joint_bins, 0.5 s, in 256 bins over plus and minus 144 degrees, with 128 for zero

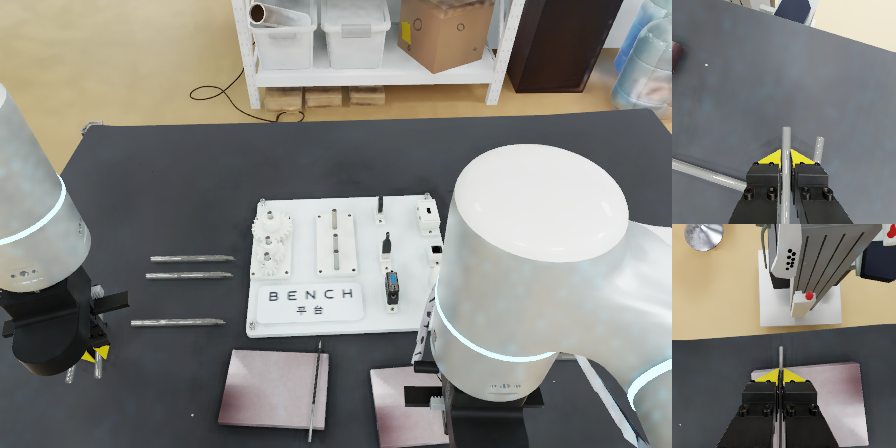R joints 11 -39 14 138 -64 33 -89, 359 -114 32, -6 -4 -100, 4 100 -5, 2. L joints 23 -21 -13 115 63 31 130, 467 338 27, -3 0 -100, -29 96 1, 8. Camera 182 24 592, 66 0 -75, -1 -100 -1

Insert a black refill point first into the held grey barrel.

132 126 129 109 156 114 150 0 124 128 130 127 118 126 84 0
